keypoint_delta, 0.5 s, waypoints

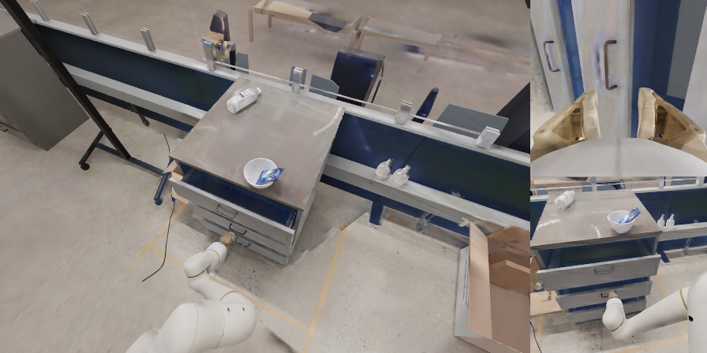R -170 1139 402, 37 58 73, 26 -82 52, 45. Camera 814, 0 83 56, 100 0 0

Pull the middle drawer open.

R498555536500493507496498501
